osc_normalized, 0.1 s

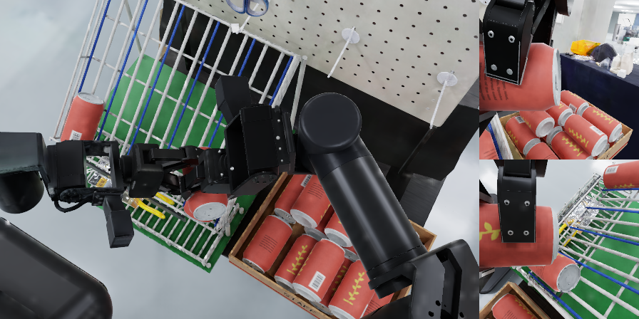R 368 20 318, -17 33 -93, 58 -73 -37, 64. L 395 50 306, 59 -72 -37, -38 16 -91, 64. Camera 140 -177 1111, 35 21 -91, 51 -86 0

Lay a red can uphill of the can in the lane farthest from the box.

[0.000, 0.000, 0.000, 0.000, 0.000, 0.000, 0.45, 0.000, 0.000, 0.000, 0.000, 0.000, 0.000, 0.57]
